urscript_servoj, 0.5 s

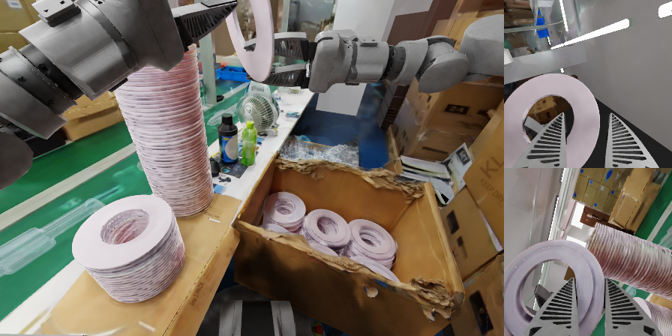R joints 40 -72 -107 -104 155 -48 23, 338 24 475, 11 99 -2, 36 -6 -93, 50. L joints 133 72 -70 -162 -160 -17 -10, 259 65 597, 67 -62 41, -51 1 86, 75. Base. Camera -113 25 543, 81 -1 -59, 0 -100 2
servoj([0.7003, -1.2485, -1.8685, -1.8204, 2.6975, -0.8369, 0.4065]) # right
rq_move(148) # right
servoj([2.3287, 1.2495, -1.2144, -2.8358, -2.7911, -0.2927, -0.1672]) # left
rq_move(96) # left
set_base([0.000, 0.000, 0.0000])

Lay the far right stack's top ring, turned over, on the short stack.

servoj([0.7006, -1.2481, -1.8682, -1.8201, 2.6975, -0.8348, 0.4065]) # right
rq_move(170) # right
servoj([2.3254, 1.2946, -1.2044, -2.8426, -2.7911, -0.3448, -0.1672]) # left
rq_move(94) # left
set_base([0.000, 0.000, -0.0003])
